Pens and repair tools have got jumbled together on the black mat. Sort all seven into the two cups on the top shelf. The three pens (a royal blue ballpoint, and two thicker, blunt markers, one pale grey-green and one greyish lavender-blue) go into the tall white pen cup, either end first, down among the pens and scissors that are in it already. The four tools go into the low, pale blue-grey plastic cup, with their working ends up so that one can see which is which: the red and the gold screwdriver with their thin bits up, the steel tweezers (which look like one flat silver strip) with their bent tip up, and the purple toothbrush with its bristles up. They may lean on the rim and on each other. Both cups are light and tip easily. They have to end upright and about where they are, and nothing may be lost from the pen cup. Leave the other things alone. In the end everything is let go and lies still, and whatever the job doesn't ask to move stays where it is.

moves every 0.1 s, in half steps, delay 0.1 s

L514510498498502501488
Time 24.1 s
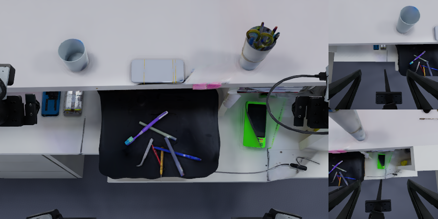C569 R591683319502587549600499498098 L411683322501588548600499500098

L529520499498502501488
L554540492494506500481
L571550488494508502487
L593564478492512502482
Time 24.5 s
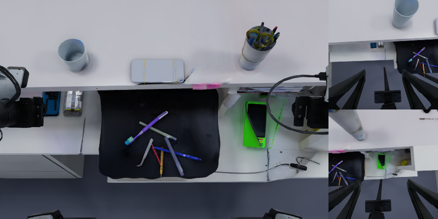C569 R591683319502587549600499498098 L418690322504590543600498495077

L607576474490512503487
L610586471490510503481
L608590472490508503487
L606590472490506503482
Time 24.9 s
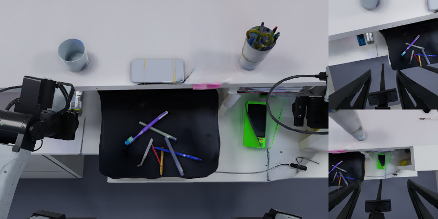C569 R591683319502587549600499498098 L439705317508594534598499480052

L607590474490506503487
L612594479490506503481
L615598480486506504487
L614598478489506505494
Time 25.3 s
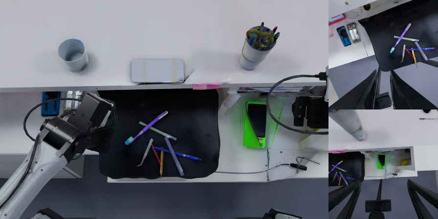C569 R591683319502587549600499498098 L459721312510596527595499469027

L612596479491506506500
L591592478493504506500
L574586481493500506500
L541568489497496505500
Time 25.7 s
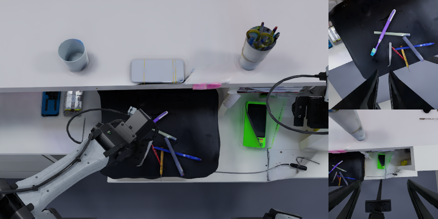C569 R591683319502587549600499498098 L479737308509597521592500462024

L522554498
L505530503
L501514504
L501506502
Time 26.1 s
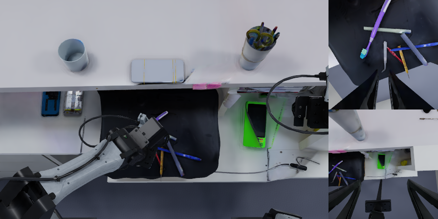C569 R591683319502587549600499498098 L483745307508598519593500463024

L501504504
L501504504
L501504504
L501504502
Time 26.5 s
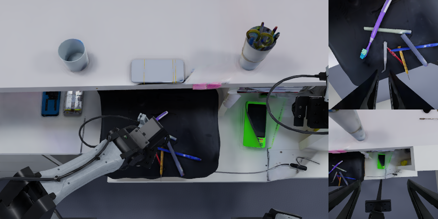C569 R591683319502587549600499498098 L483745307508598520593500463024

hold
hold
hold
hold
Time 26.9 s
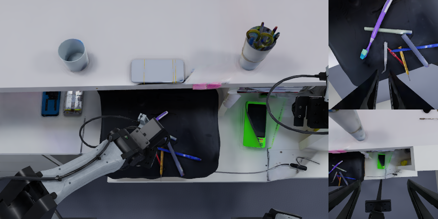C569 R591683319502587549600499498098 L483746307507598521593501463024

L503514495498502499500
L504528493495504497500
L505550486493506498500
L506562482493508498500
L502558483494506500500
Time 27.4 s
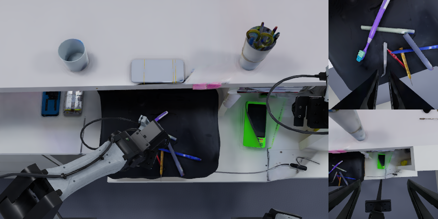C569 R591683319502587549600499498098 L483751307508597521593500463024

L500550485494506502500
L502534491496504499500
L502526493
L503514495
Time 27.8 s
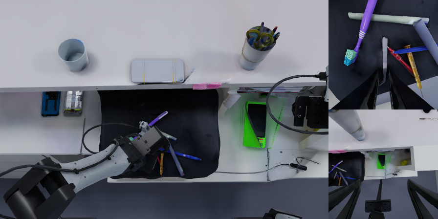C569 R591683319502587549600499498098 L483759306508598520593500463024

L503506495
L503502495
L503502495
L503502495
L503502495
L503502495498504499492
L503502495498504499492
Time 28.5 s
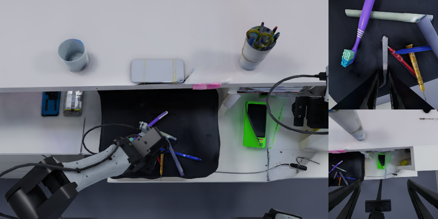C569 R591683319502587549600499498098 L483761306508598520593501462022

L501502496
L501502496
hold
hold
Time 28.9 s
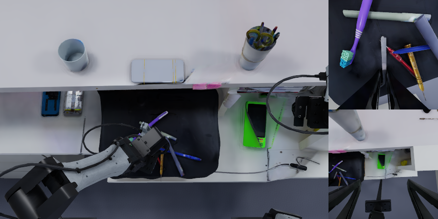C569 R591683319502587549600499498098 L483761306508598520592500461017

hold
hold
L499502498500500500490
L498502499500500500490
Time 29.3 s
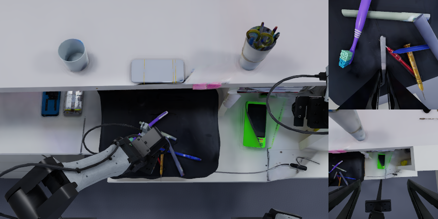C569 R591683319502587549600499498098 L483761306509598519592499461014

hold
hold
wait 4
L507462504501500498500
L516424512506500492500
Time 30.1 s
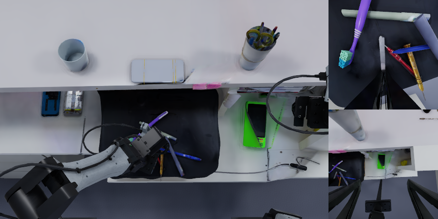C569 R591683319502587549600499498098 L483761306509598519592499461008

R485508500498498501490 L511388526507492486500
R469516500496498499490 L513356548511484479500
R440532499489492499484 L504326571510464460500
R421540500487492497489 L489314585507448448500
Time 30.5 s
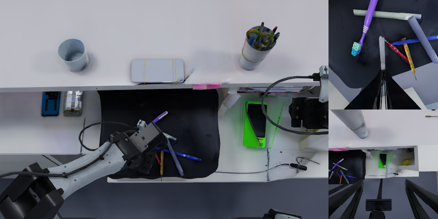C569 R587686319500589546600499502086 L481750304509599513593497463008

R400554497484490494484 L475330577497438443500
R388566498481490492489 L473350563489438443500
R382576498479492491484 L468348558486438440500
R382582498479494489489 L467330564489436435500
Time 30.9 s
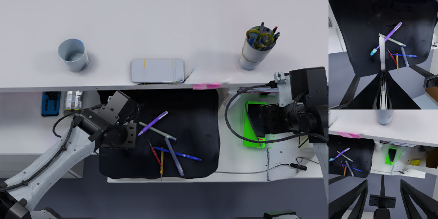C569 R567695318496593535599498517066 L474729314526596512596474495008

R381584496480496489484 L467310573494436429500
R381582496482496488489 L465302573495436425500
R378580499483496490485 L462306574490438424500
R372580502483496492489 L458312575488440423500
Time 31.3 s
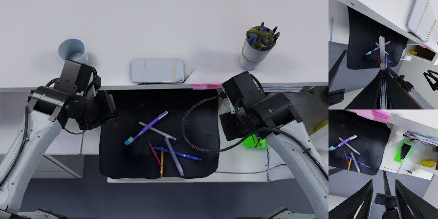C569 R545709316498598522596495529045 L466706326550584518578446532008

R368578510484496494484 L451328587480440423500
R362568519487494497489 L442350594469440421500
R361564528489494505495 L432374603460440417500
R361566528486492510500 L425386607453438415500
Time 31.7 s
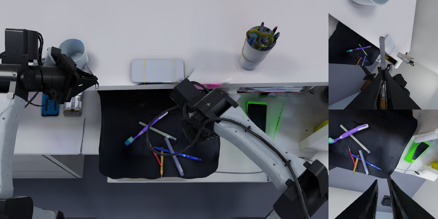C569 R524725316504599509593493537027 L456682342570564532538429560008

R379568521486494510500 L426406598453446421500
R396568515488496509500 L432420588454452427500
R428552511492498510500 L450438563464466443500
R451538509498500509500 L462446543472474456500
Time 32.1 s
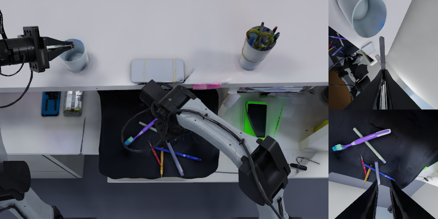C569 R508738319504600501591496542027 L443673360579545541491441580008

R469516508500502508500 L480454520485484473500
R478504504502502506500 L490458509496490485500
R482502501 L495464503502494493500
R482502503 L494468502503496497500
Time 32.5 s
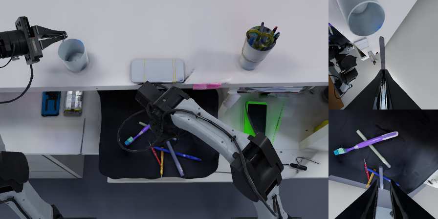C569 R505742320502600500591498542027 L440671364582538543477453585008

R482502503 L494470502506496498500
R484502502 L492470502506496498500
R486500502 L494478500
R488498503 L494482500
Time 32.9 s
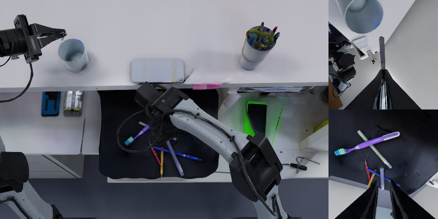C569 R504742319501600500591499541027 L440669365582537544476453585008

R491496504 L498488499
R495498503 L499492498
L499496498
hold
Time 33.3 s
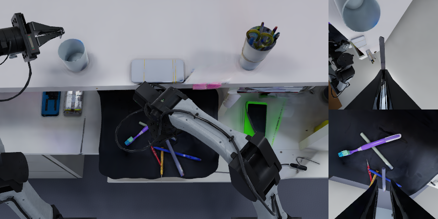C569 R503742320500600500591500541027 L439667365581537545475452584008

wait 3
R501512498 L510506497489502497500
R501526498498498501500 L521516494475504490500
R508550490 L526530504457504484500
R518572481492496494500 L527552516443502478500
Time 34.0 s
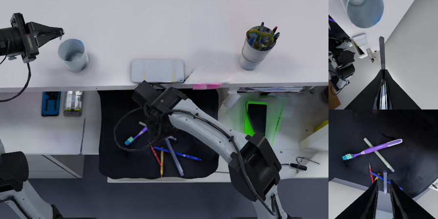C569 R501743322497600503591502541027 L440666363582537543474458587008

R523576477492496492500 L519570524447502479500
R522568480492496492500 L513576519454500483500
R520552482492496494500 L494560510481500491500
R518542483494496493500 L480550501499498498500
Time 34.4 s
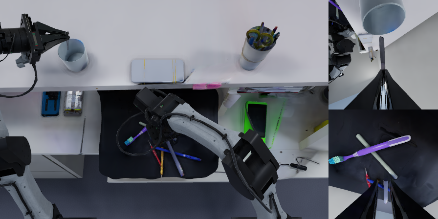C569 R501752321497600502591502541027 L441674366585539534471482594008

R518530483494496493500 L481556497
R519522485494496493500 L482546488
R517518485494496493500 L493532487506502500500
R517516485495496495500 L497528488
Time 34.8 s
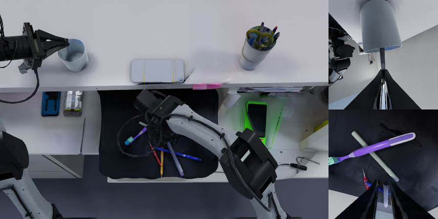C569 R501755321497600502591502541027 L437685368585539535469483594008

R517516485495496495500 L505524495500506500500
R517516485495496495500 L511520501
R512510489497496495479 L511514501499506498530
R507504494499498496479 L511514501498504499530
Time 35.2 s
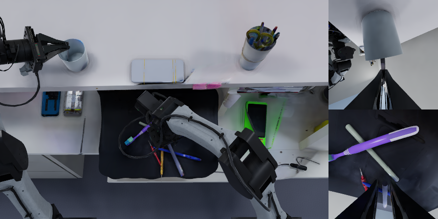C569 R503756319499600500591501542021 L437688367585538535470482594015

R505502497499500498492 L510514499496504499515
R505502497 L510516499496504499500
R499460502503500503500 L497500495494502500500
R490418511508500508500 L484488488493500498500
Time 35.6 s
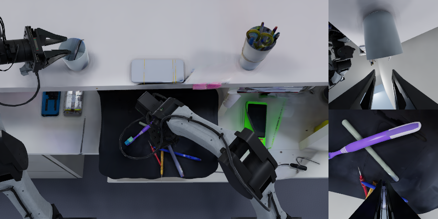C569 R503757319499600499591501542009 L437687367586538535470482594037

R489380513515500509500 L479476489501502504500
R478344520524502514500 L475474490504502509500
R496324526546510519500 L508474477526516526500
R520322530565518520500 L542474462543528545500
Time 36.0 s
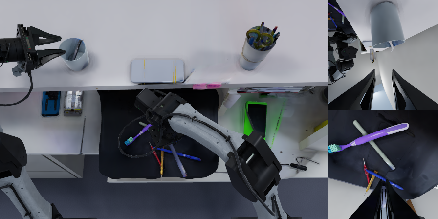C569 R504745317500600500590500543009 L435681364586539534471482594037

R553332536573532518500 L554500455554542564500
R572350545575542518500 L558508446564552578500
R581354557575548520500 L554514438576564585489
R588346566576550521500 L551526433580572591489
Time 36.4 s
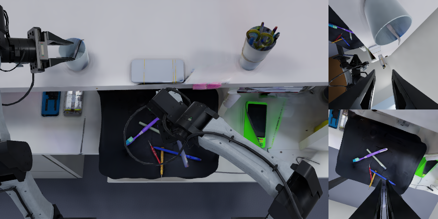C569 R509721322489593535594499534009 L444681357579554527499456590034

R586334575574552524500 L554546430575582590495
R587328581573550526500 L555560426571588589500
R591334586568550523500 L554578424568594586500
R592338583565548520500 L552590420567598584500
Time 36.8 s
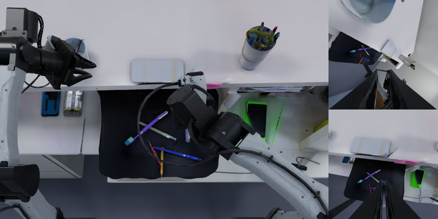C569 R515701331485574565598504518009 L455685347566572522547437562026

R592336581563546521500 L549608419566600580500
R591324578564546523500 L547622417567600575500
R593312573565546526500 L540640432562600573500
R594304566565546528500 L535650443556600572500
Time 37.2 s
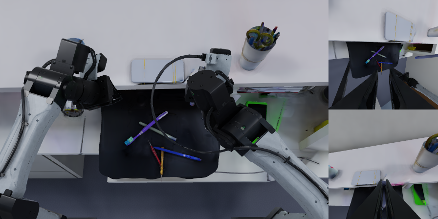C569 R525678347494545589599516499009 L470703332548585520588452495026

R591322555559542526500 L532658473545600569500
R584344546551540522500 L531664494537600569500
R567388534537532515500 L526654512526588559500
R555420527527526509500 L515654511516574554500
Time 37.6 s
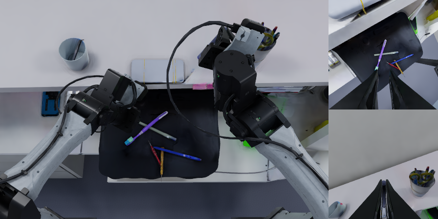C569 R534653358506516599594533489009 L480726328534592520579483441026

R541446514516518506500 L500618506510550539500
R535454505512514505500 L492586500507532527500
R531458498510512506500 L486554495503516518500
R529460499510510506500 L486536493502508514500
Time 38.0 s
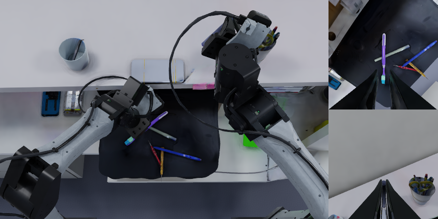C569 R536650361511511599593534486009 L483742330526595518564497423026

R529462499510510506500 L487530491501506512500
R529462499510510506500 L487528491499504513500
R524468498508508506500 L487528491499504513500
R514478496505504503500 L487526491499502511500
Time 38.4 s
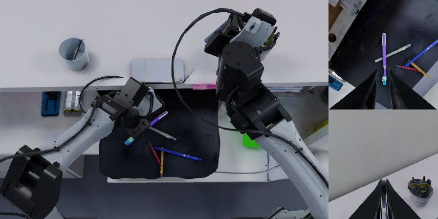C569 R538647361513509599592536484009 L482743330525595518562499421026

R508488498 L489524490499502511500
R503494497 L493514496500500506500
R501496498 L498506499
R501496498
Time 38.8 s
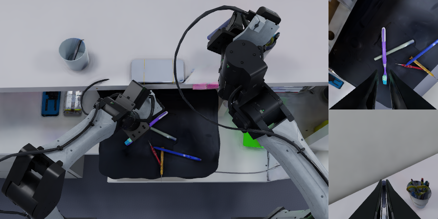C569 R539645361515508599592537483009 L481745329521596517561501421026

R501496498
R501496498
R501496498
R501496498
R501496498
hold
R499496496
R499498498
R522492480502506493500 L502512499497498497500
R544490462502512485500 L505526497495496495500
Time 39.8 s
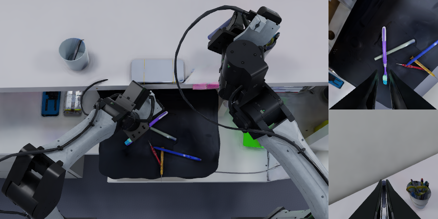C569 R540644361515507599592537483009 L481746329521596518561502421026

R566500443496522470500 L505550495492492494500
R575516439489530457500 L504568493488488493500
R585520468489536451500 L500566492489490497500
R590520497491538451500 L498556492491492498500
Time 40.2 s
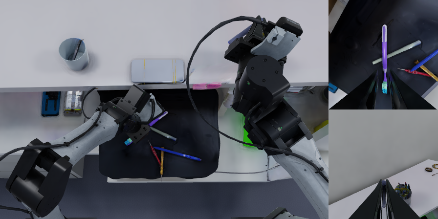C569 R550639352524501597593528476009 L482753329522596518563500422026

R569546536488532454500 L498538494495496497500
R540576558483522457500 L499530496495496497500
R512602561479510468500 L501520496
R497622559477504477500 L501512496
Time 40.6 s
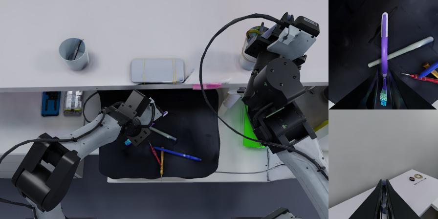C569 R563638354540492591591514462009 L482760328522596517564499423026

R490624548481500484500 L501506498
R489618538485498489500 L501504498
R486618535485496491500 L501504498
R483620531485496491500 L501504498
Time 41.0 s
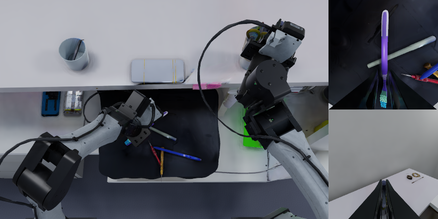C569 R565651358542493590590509458009 L482760328522596517564499423026

R483622529486496493500 L503504497497498497480
R484624527485496491500 L503504497498500499480
R486620526486496493500 L500504494496500499492
R488618526484496494500 L499502496
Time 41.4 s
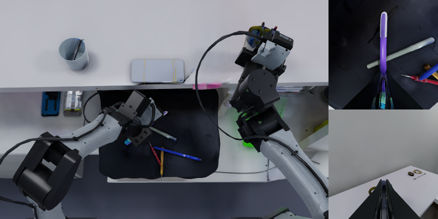C569 R564663360542492590590509458009 L482761328523596517565498424010

R490604523484496494500 L505462505503500497500
R491592521486496493500 L512422513507500494500
R486562516491494496500 L507382519514508496490
R479540514493494498500 L506346531524514498490
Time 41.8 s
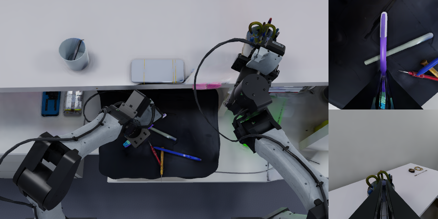C569 R564671362543493590590507458009 L481759326520597511565495424010

R480534511493494498509 L484308548544532509504
R480534511493494498509 L456296555556548525500
R480534511491494496506 L429322554557560543500
R480536509491494496500 L416348551554568558500
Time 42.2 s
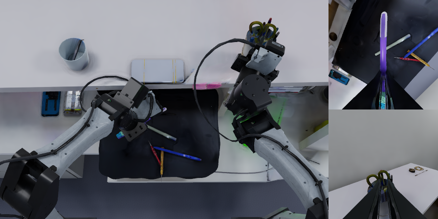C569 R564671362542493590590508458017 L479740327518597515556503417010

R472528489488492495500 L407350557552566565500
R467522467488492493500 L406332566555564568500
R447518448481484491500 L406310583558558565500
R435512432477478490500 L405302587557554568500
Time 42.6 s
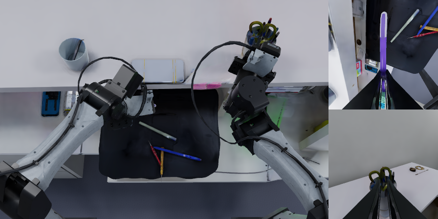C569 R562673361541495591591505460017 L468722332499596529521528406010

R413540430460464482500 L402308592554546573500
R397570432446452477500 L399316595549540578500
R385602441433442472500 L399326597545532583500
R375612450427436474500 L400338599540526589500
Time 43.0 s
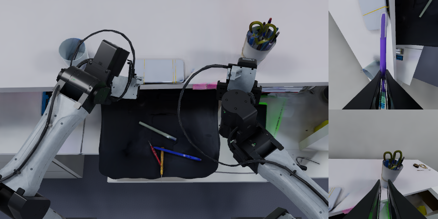C569 R548683348522520595596478482017 L455692349482580558482555418010

R370606447426428478509 L407358586534518584500
R363608443422422479509 L413366572529512579500
R360612431418418480500 L428390548519506565500
R358614425414416481500 L440408532516502552500
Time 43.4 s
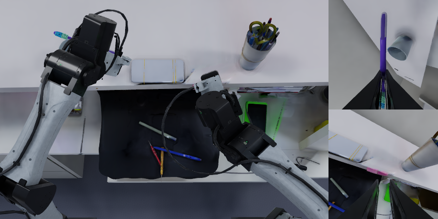C569 R532701338498560580588463529025 L445674365466559573454557432010

R359616419412416480500 L454434514511500534500
R360616417412414480500 L465448501508498523500
R364614414414414481500 L472456495508496514500
R369614410415414483500 L476458496509494510500
